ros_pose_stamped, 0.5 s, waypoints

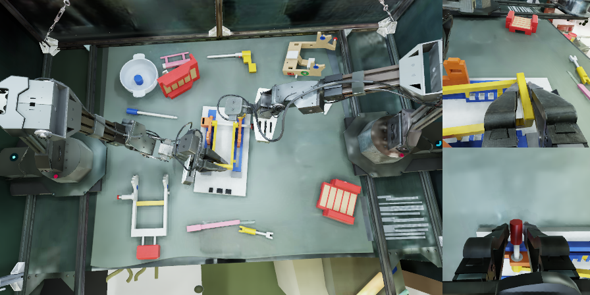R 74 -104 45, 4 13 -99, -99 16 -1, 16. L -49 9 69, -25 -93 -27, -96 21 16, 10. Camera -204 20 861, 26 -1 -97, -6 -100 -1
right_pose: {position: {x: 0.0735, y: -0.1037, z: 0.0445}, orientation: {x: -0.647, y: 0.760, z: 0.038, w: 0.055}}
right_gripper: {position: 0.0155}
left_pose: {position: {x: -0.0495, y: 0.0095, z: 0.0687}, orientation: {x: 0.537, y: -0.587, z: 0.328, w: 0.509}}
left_gripper: {position: 0.0099}

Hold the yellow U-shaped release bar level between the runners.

right_pose: {position: {x: 0.0762, y: -0.0885, z: 0.0452}, orientation: {x: -0.645, y: 0.761, z: 0.039, w: 0.055}}
right_gripper: {position: 0.0000}
left_pose: {position: {x: -0.0493, y: 0.0090, z: 0.0691}, orientation: {x: 0.537, y: -0.587, z: 0.328, w: 0.509}}
left_gripper: {position: 0.0000}
